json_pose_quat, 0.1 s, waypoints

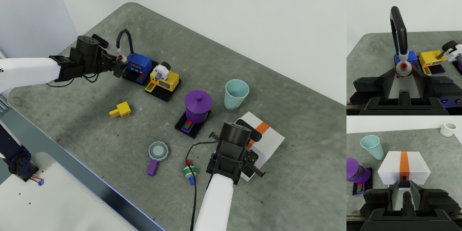R 422 -240 141, 64 -9 -76, -15 -99 0, 26. L 476 285 123, 81 -2 -59, -3 -100 0, 44. Camera 80 -241 821, 40 29 -87, 59 -81 0
{"right": {"position": [0.422, -0.240, 0.141], "rotation": [0.025, 0.936, -0.068, 0.344], "gripper": 0.026}, "left": {"position": [0.476, 0.285, 0.123], "rotation": [0.006, 0.892, -0.014, 0.452], "gripper": 0.044}}

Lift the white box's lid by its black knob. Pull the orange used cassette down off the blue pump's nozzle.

{"right": {"position": [0.492, -0.250, 0.191], "rotation": [0.029, 0.910, -0.066, 0.408], "gripper": 0.015}, "left": {"position": [0.476, 0.286, 0.120], "gripper": 0.031}}
